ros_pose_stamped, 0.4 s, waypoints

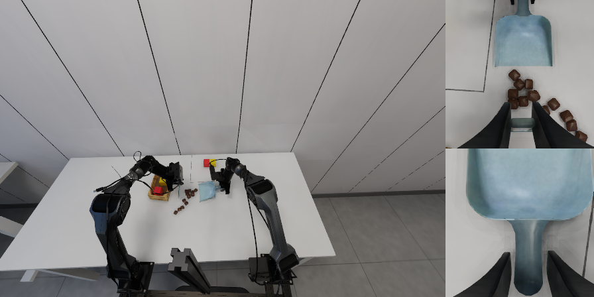R 411 -78 33, -4 26 -97, 99 14 0, 33. L 393 144 145, 7 -54 -84, -99 -11 -2, 19. Camera -119 -59 967, 67 -3 -74, -4 -100 0
right_pose: {position: {x: 0.4114, y: -0.0777, z: 0.0332}, orientation: {x: -0.651, y: -0.748, z: -0.086, w: 0.100}}
right_gripper: {position: 0.0326}
left_pose: {position: {x: 0.3934, y: 0.1435, z: 0.1450}, orientation: {x: 0.712, y: -0.643, z: 0.215, w: 0.182}}
left_gripper: {position: 0.0185}

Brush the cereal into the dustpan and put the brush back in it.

right_pose: {position: {x: 0.4113, y: -0.0776, z: 0.0332}, orientation: {x: -0.651, y: -0.748, z: -0.086, w: 0.100}}
right_gripper: {position: 0.0000}
left_pose: {position: {x: 0.3909, y: 0.1429, z: 0.1451}, orientation: {x: 0.711, y: -0.642, z: 0.215, w: 0.191}}
left_gripper: {position: 0.0000}
